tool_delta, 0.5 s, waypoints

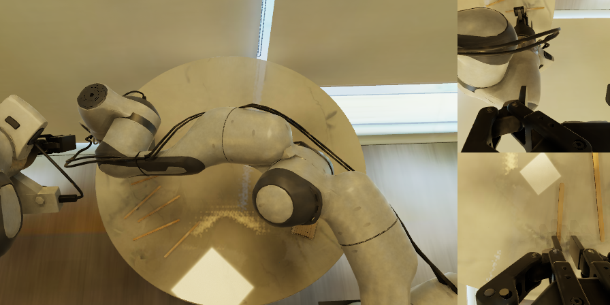R -283 1086 471, 2 100 -2, 14 -3 -99, 18. L -350 705 350, -2 85 52, -100 0 -5, 87. Camera 1117, 0 91 42, 100 0 0

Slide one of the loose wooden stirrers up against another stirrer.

R498497513503498501501 L500500500500500500501
